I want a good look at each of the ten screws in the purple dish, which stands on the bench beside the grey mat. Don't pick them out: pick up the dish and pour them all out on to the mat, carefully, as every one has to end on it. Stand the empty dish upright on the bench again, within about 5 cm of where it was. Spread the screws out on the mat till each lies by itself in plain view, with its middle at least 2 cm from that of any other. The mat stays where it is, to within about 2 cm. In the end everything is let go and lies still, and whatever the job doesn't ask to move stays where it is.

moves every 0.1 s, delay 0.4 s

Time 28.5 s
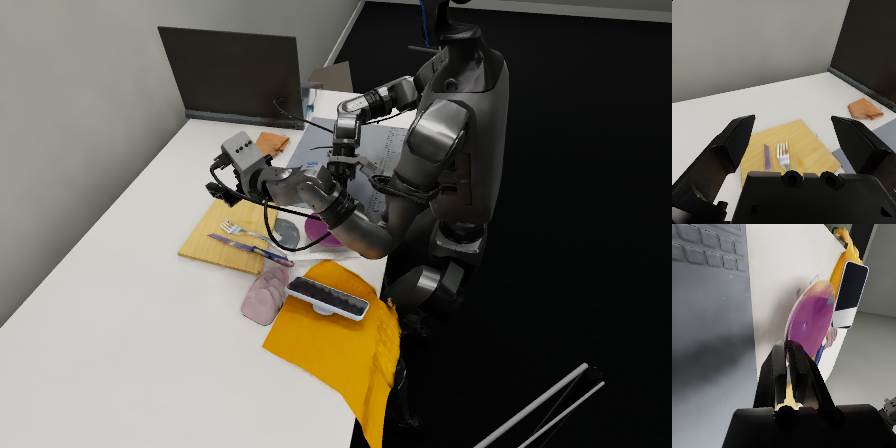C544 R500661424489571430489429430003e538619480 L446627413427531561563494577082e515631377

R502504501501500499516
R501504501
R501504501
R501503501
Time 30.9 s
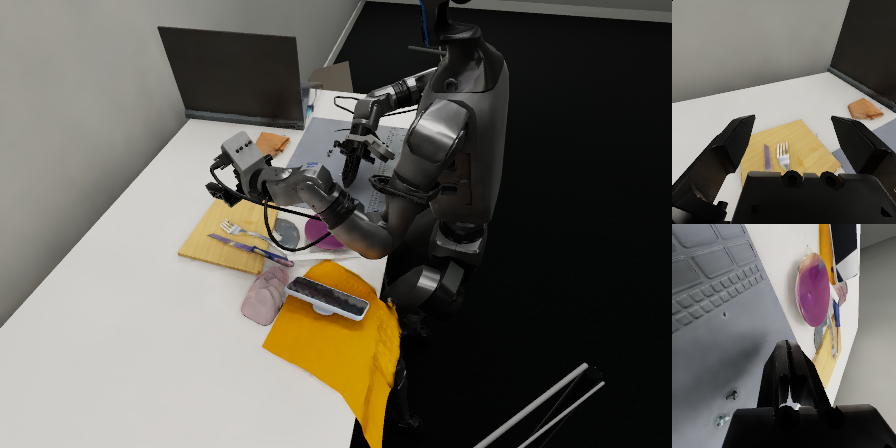C544 R505658442473567431444431454000e557618490 L446627413427531561563494577082e515631377

R504499518495521490500
R504500519495521490500
R505500519496519491500
R505500519497516492500
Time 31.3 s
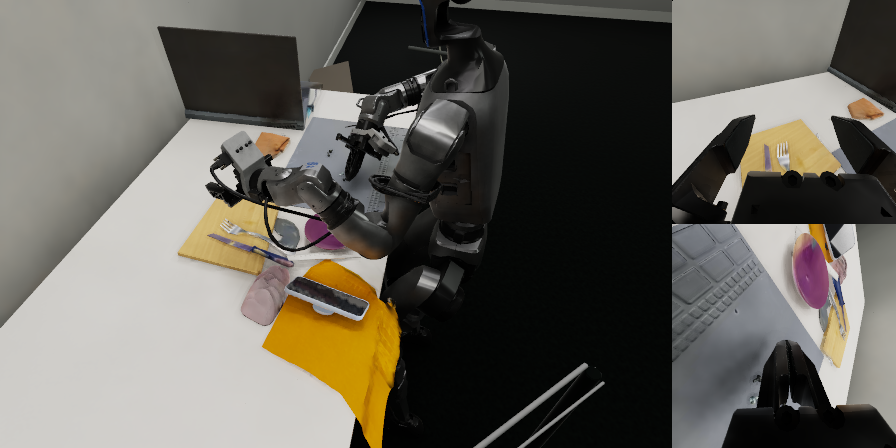C544 R506657447466567434430435470000e563617491 L446627413427531561563494577082e515631377

R505500519497514493500
R506500519496516491500
R507501519496519490500
R506500519496521489500
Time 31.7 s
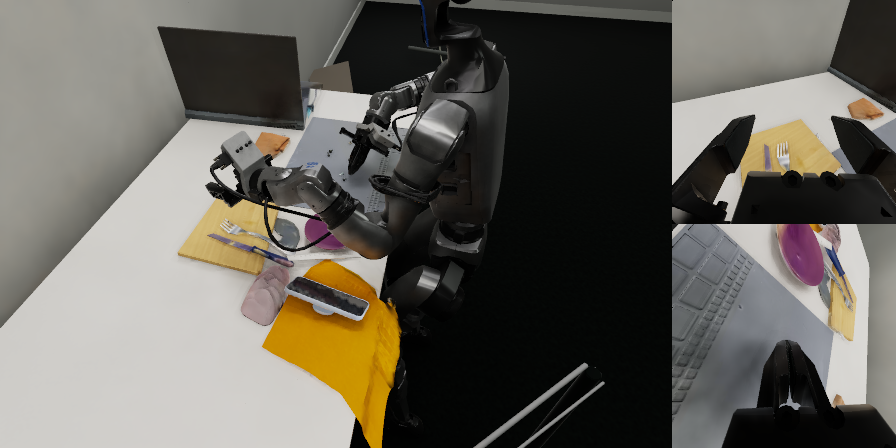C544 R507657453458567439419442491000e570616492 L446627413427531561563494577082e515631377

R506500519496521489500
R506500520496519491500
R507501520497517492500
R507501520497515493500
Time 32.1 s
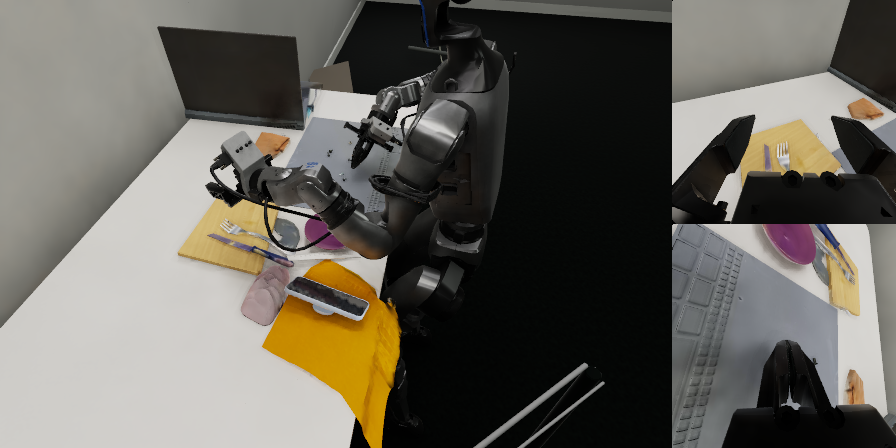C544 R509657459454568444414451511000e574614492 L446627413427531561563494577082e515631377

R507501519497516491500
R507501519496519490500
R507501519496520489500
R508501520496521489500
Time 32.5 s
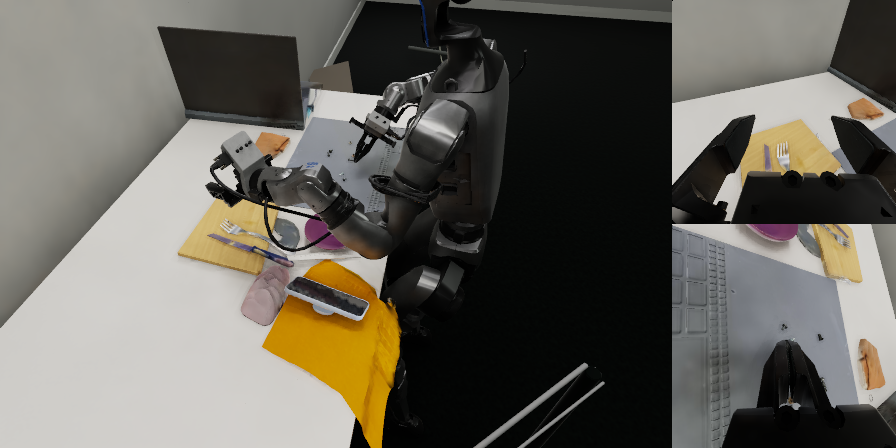C544 R510657464449570450414461532000e578613492 L446627413427531561563494577082e515631377

R507501515498514492500
R507502514498511493500
R507502514499510494500
R508502516499511493500
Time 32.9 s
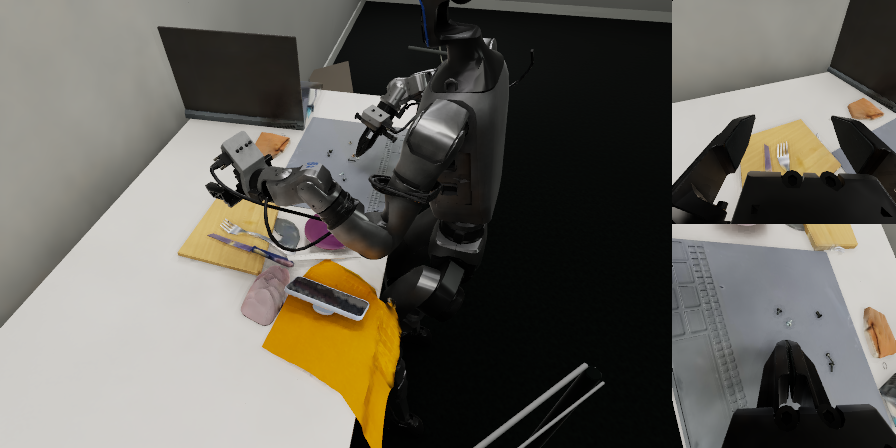C544 R512656471447574458421474555000e581612491 L446627413427531561563494577082e515631377

R508502515499510494500
R507502514499510494500
R507502513498511493500
R507502513498511493500
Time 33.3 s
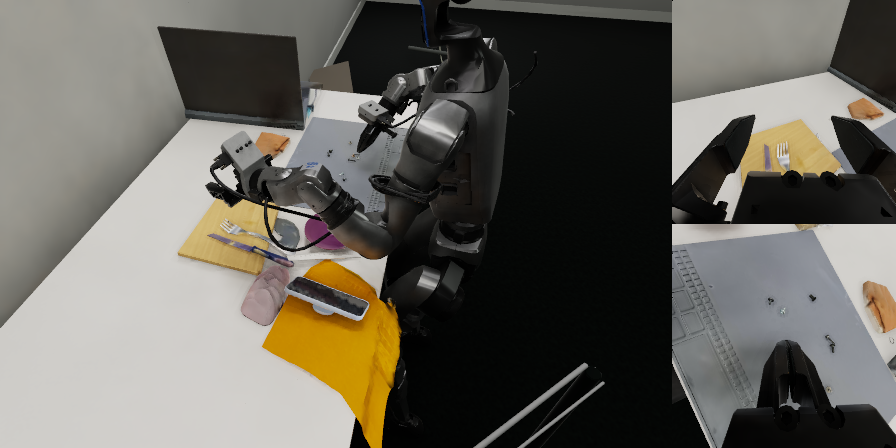C544 R513656474446575462426480564000e582611491 L446627413427531561563494577082e515631377

R507502511499510494500
R505501508500507496500
R506498509499511494500
R507494511497516491500
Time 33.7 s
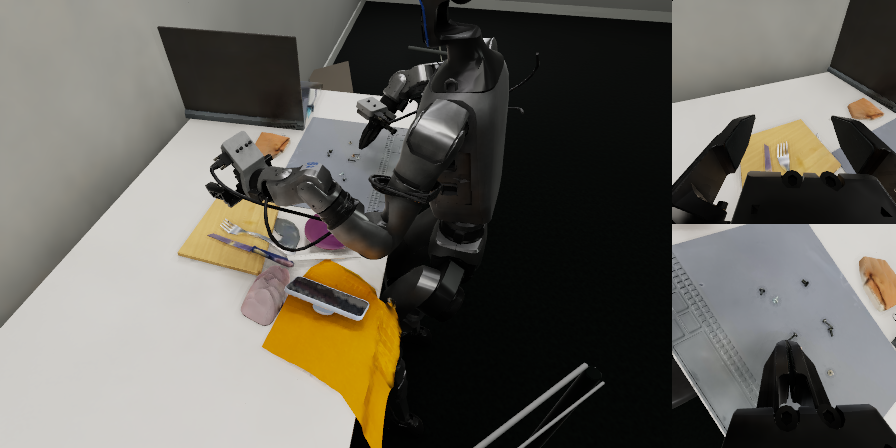C544 R514656478447578466433487573000e582611491 L446627413427531561563494577082e515631377

R507491513496520489500
R507490514495521488500
R507494510497514491500
R507499507499507495500
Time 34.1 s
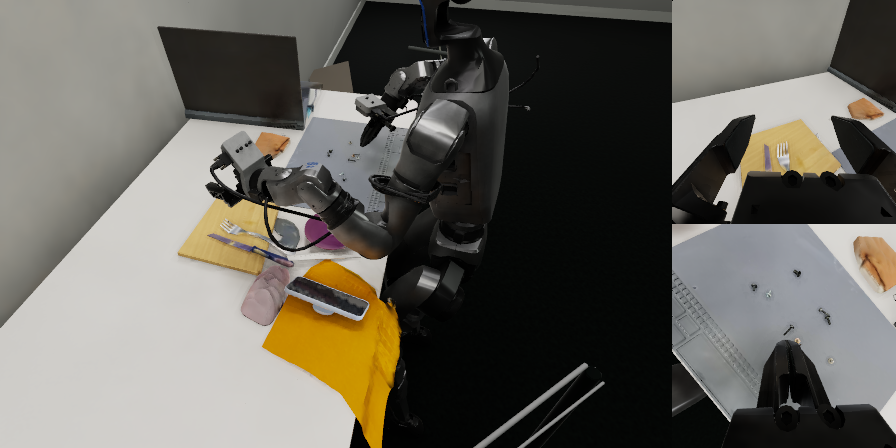C544 R515655480448580471444493582000e581611491 L446627413427531561563494577082e515631377

R505501504501503498500
R503501504
R503501504
R503502504
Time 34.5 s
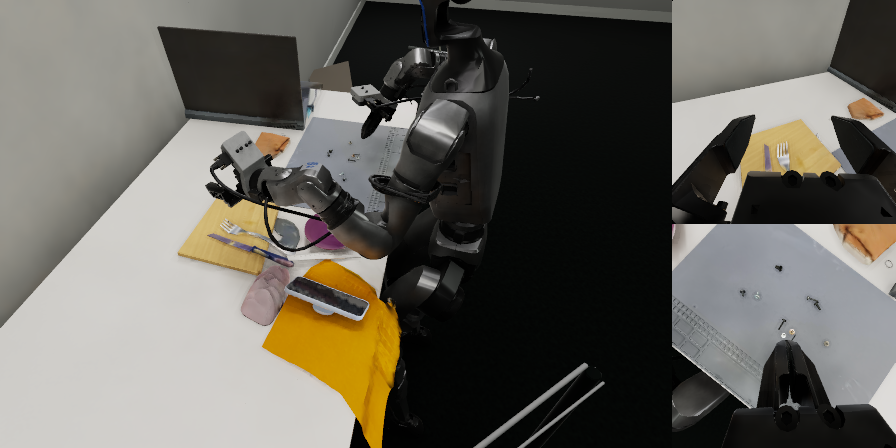C544 R516652483451584475458502591000e579612492 L446627413427531561563494577082e515631377

R503502504
R503502504
R503502504
R503502504
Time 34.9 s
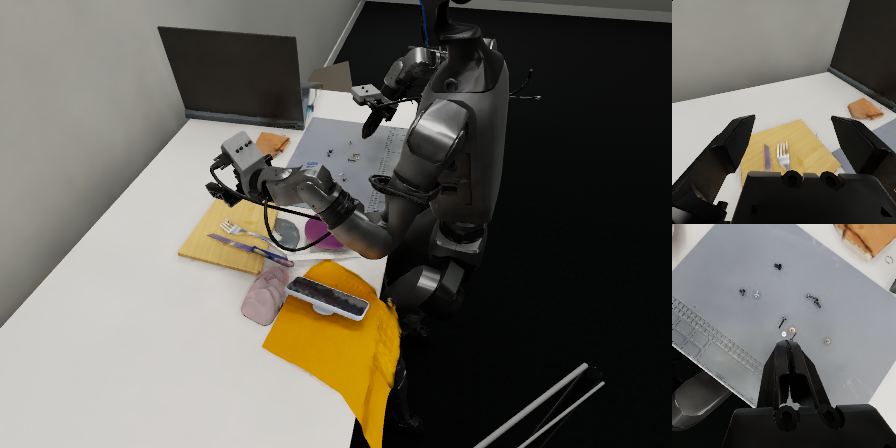C544 R516652483451584476459502591000e579612492 L446627413427531561563494577082e515631377

R503501504
R502500503
R501500502
R501500502
R501500502
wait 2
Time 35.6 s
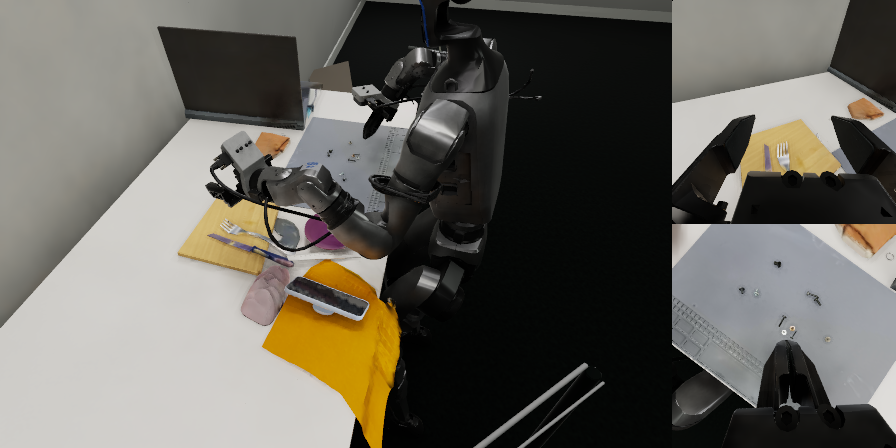C544 R516652483451584476460503591000e580612492 L446627413427531561563494577082e515631377

R501500502
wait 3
R498506500501499499514
R496511499501499499513
R495516497501498498510
R495518495
R494518495
R494518495500499498500
R494517496
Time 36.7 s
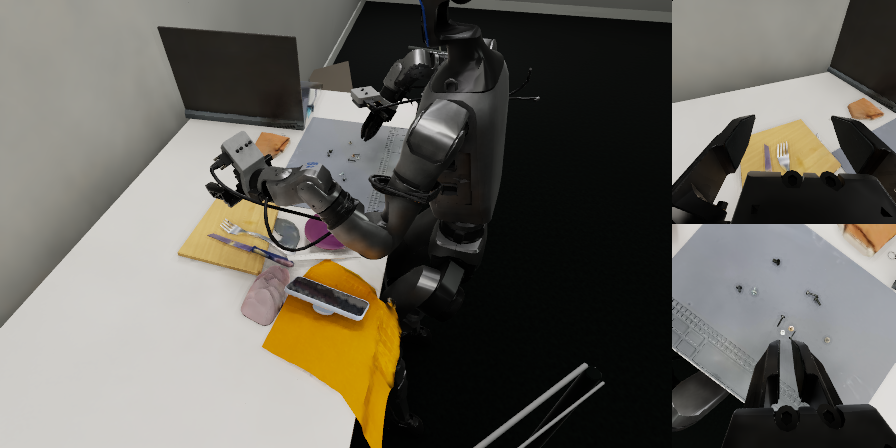C544 R516654483452584477459502591012e579612492 L446627413427531561563494577082e515631377

R497517497501497498500
R499518497501497497500
R499518498501496497500
R499514498501497498500
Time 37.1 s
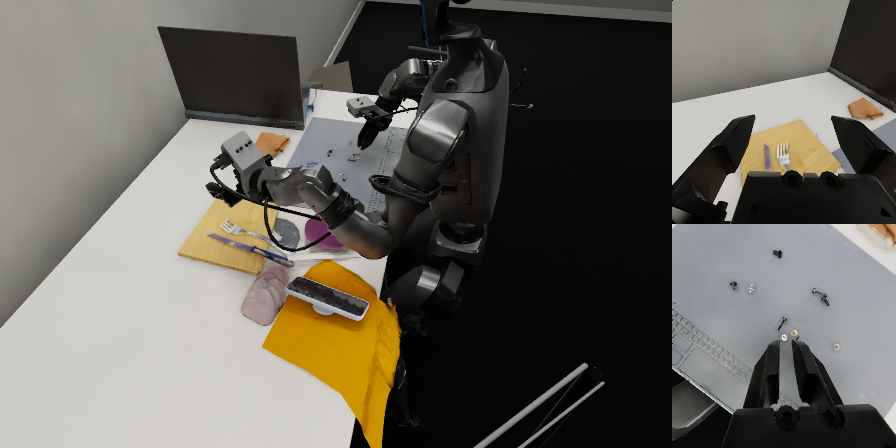C544 R513660482454585477458502591012e576615491 L446627413427531561563494577082e515631377

R500509498
R500504497500499500493
R500502498499500500493
R506501494
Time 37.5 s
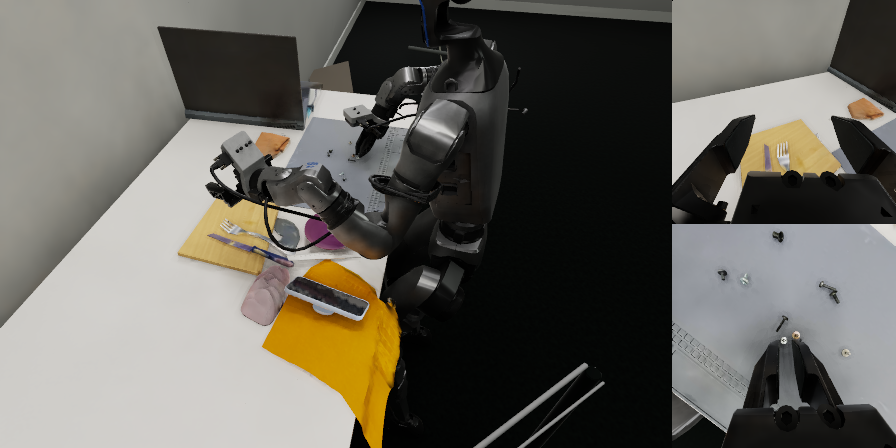C544 R513665482456587477456501590012e574616491 L446627413427531561563494577082e515631377

R511500491
R515499488
R515499488
R512499490500499499505
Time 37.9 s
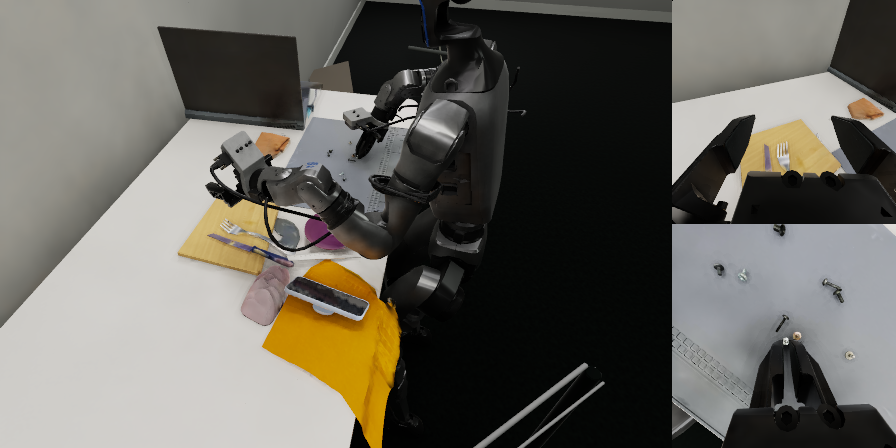C544 R513666482456587477455501589006e575616490 L446627413427531561563494577082e515631377

R507493493500496499514
R503487495499493500510
R501484497499491500506
R493489499499492501500
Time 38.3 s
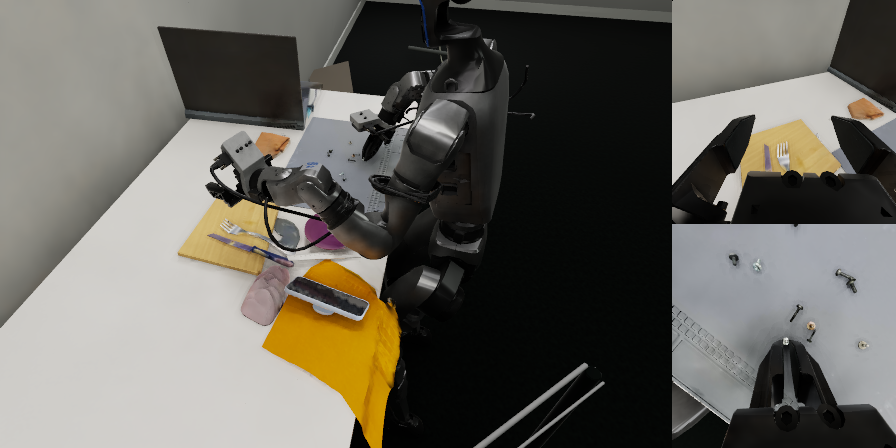C544 R517666479456587478455500589006e578616489 L446627413427531561563494577082e515631377

R488494503499494501500
R486499505498495500500
R489502507499496498500
R488502507499495499500
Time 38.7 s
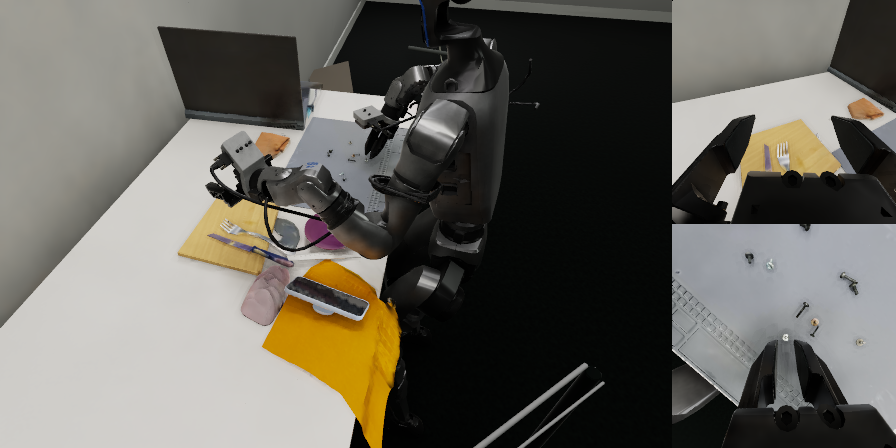C544 R519663479459588475449500586017e579613491 L446627413427531561563494577082e515631377

R488503508500496499500
R488503509500496499500
R491502507500497499500
R496508503500495499500
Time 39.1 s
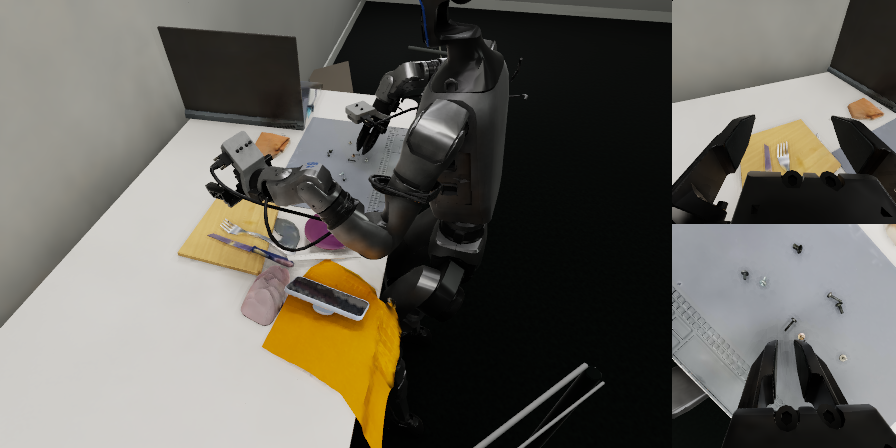C544 R514661481459587471444501583017e574612493 L446627413427531561563494577082e515631377

R499513500500492499500
R499517499500490500500
R499512498500493500500
R499508498500496500500
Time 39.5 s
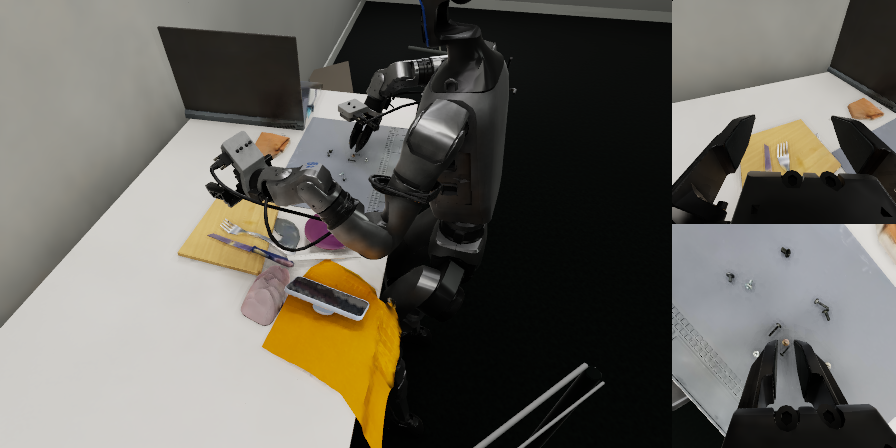C544 R510662484461587469440502580017e570612494 L446627413427531561563494577082e515631377

R499502498500498500489
R499501498499499500489
R494500498499499500495
R488499499
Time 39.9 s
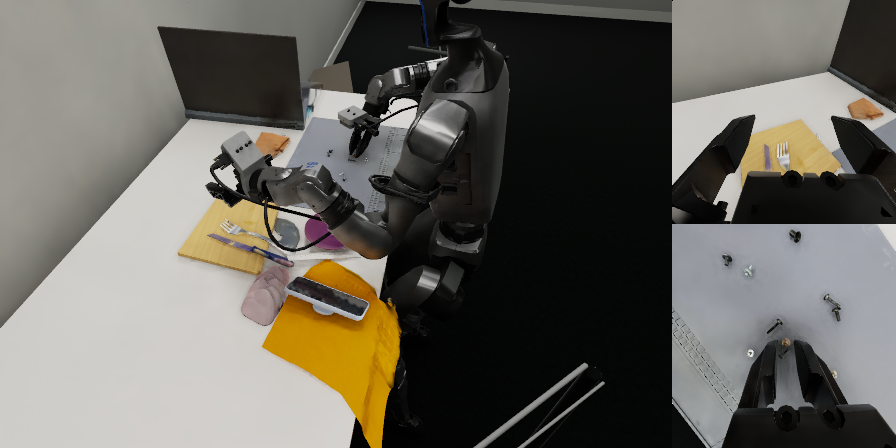C544 R510666484464587466434502575017e569613494 L446627413427531561563494577082e515631377

R484499501
R484499504
R485500504
R488500502
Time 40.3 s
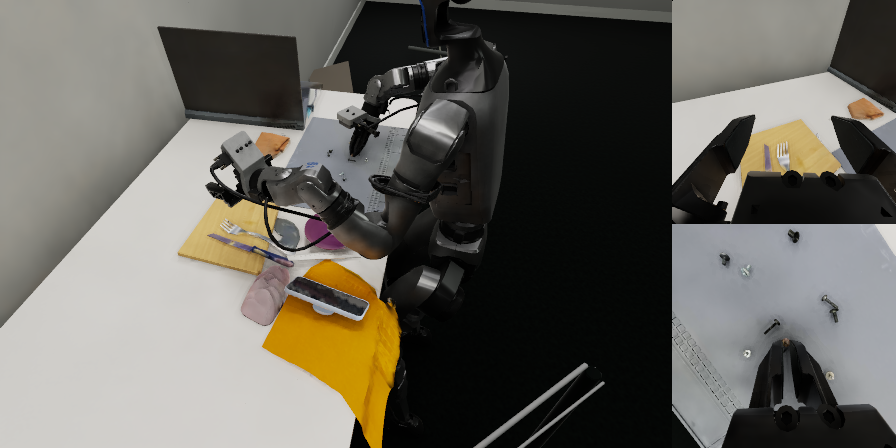C544 R509666484464587466433501574007e568613494 L446627413427531561563494577082e515631377

R494494500500496500510
R498488499500493500510
R498484499500491500507
R491489498500492501506
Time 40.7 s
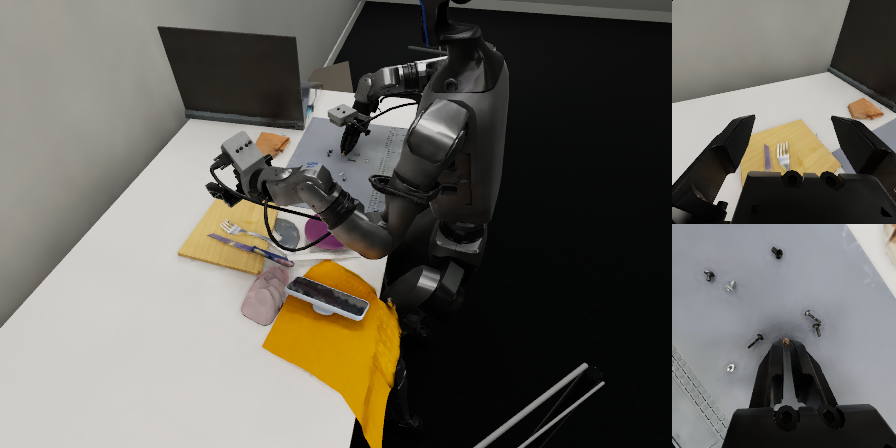C544 R503666485464587466433501574007e563613494 L446627413427531561563494577082e515631377

R486494497500493501505
R483499499500494500500
R483500499500494499500
R483501499500494499500
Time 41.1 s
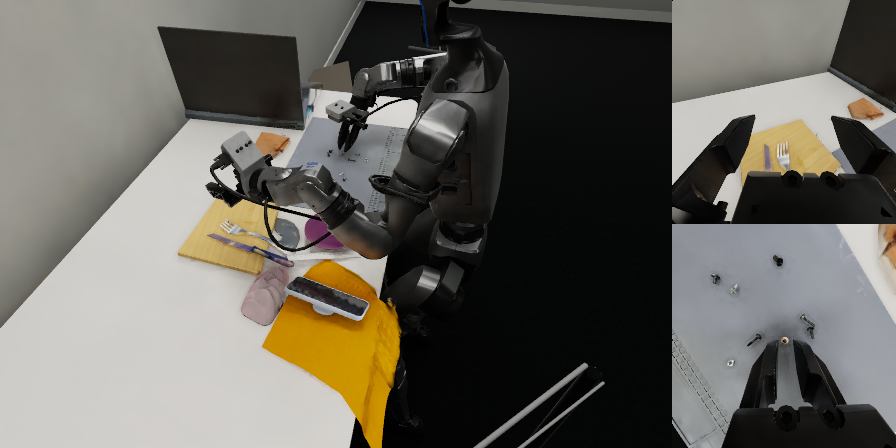C544 R502663485467587464428502570016e560612495 L446627413427531561563494577082e515631377

R485501499500495500500
R491506500500494500500
R496511500500492500500
R498515500501490500500
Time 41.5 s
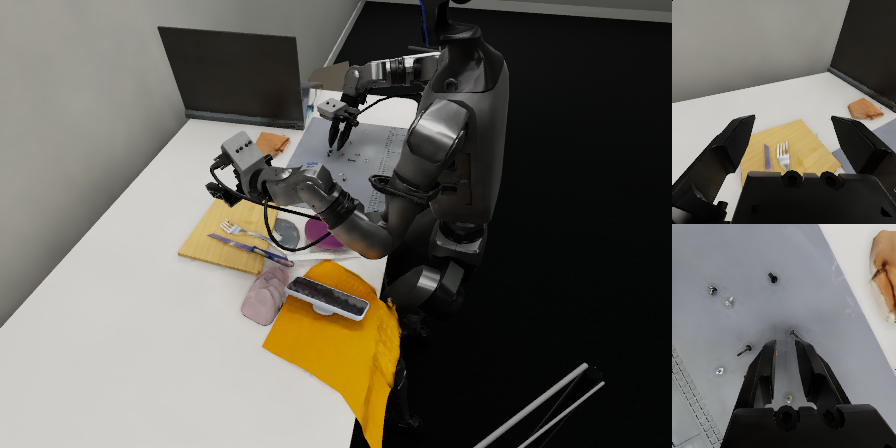C544 R497662485469587461424502564020e555611494 L446627413427531561563494577082e515631377

R498510499501493501500
R497506500501496501500
R497501500500498500485
R498500499500499500485
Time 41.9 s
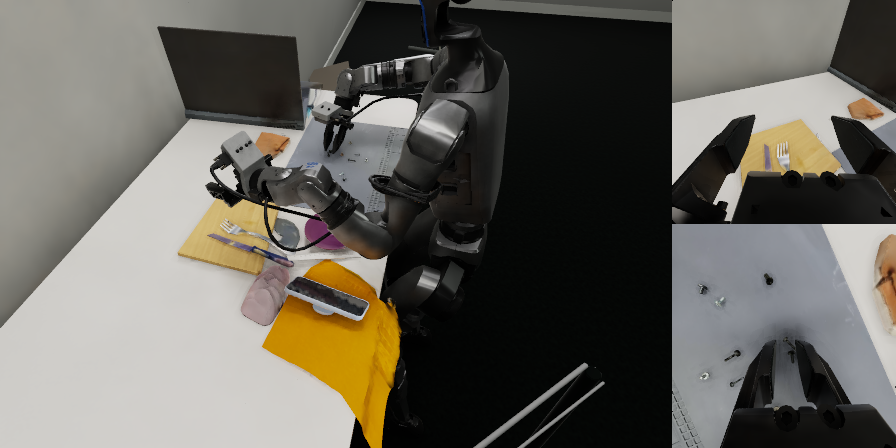C544 R494665484472587458419503559020e550612493 L446627413427531561563494577082e515631377

R494499499500499499493
R488499499
R484499500
R482498500
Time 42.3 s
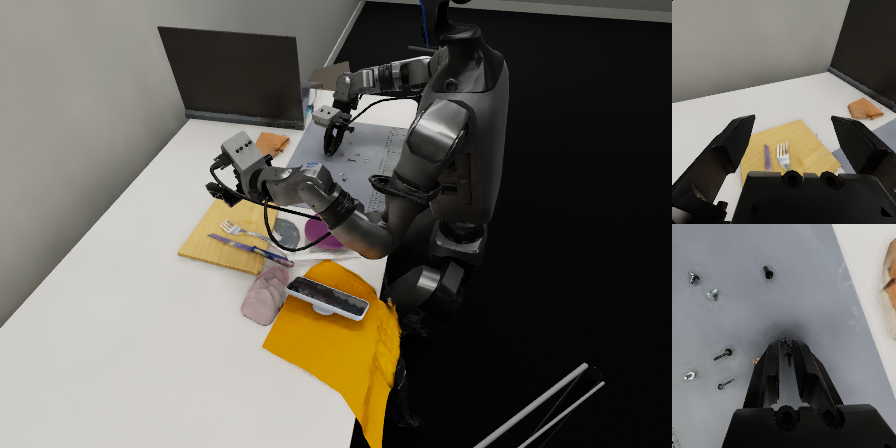C544 R494666485473587458417501555009e548613492 L446627413427531561563494577082e515631377

R483497501501500500506
R485498501
R491498501501499500517
R495497500500499500517
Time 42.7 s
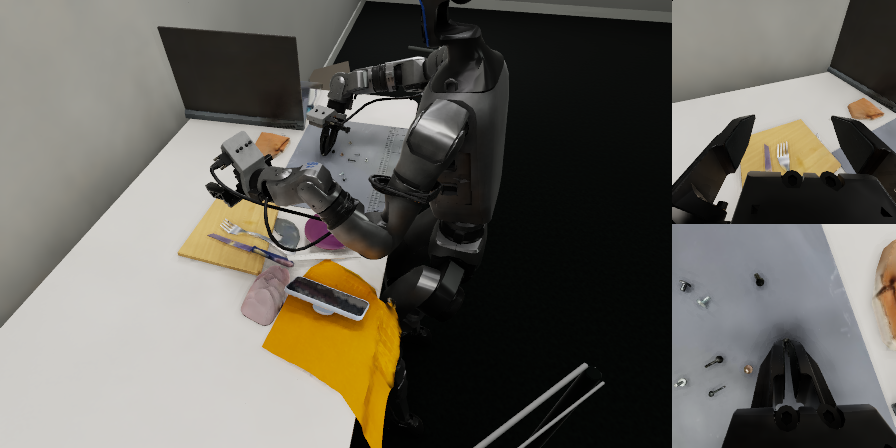C544 R489666485474587457417502555005e543612490 L446627413427531561563494577082e515631377

R497491500500502500511
R496484499500506501500
R495482498501508501500
R499486495500507501479
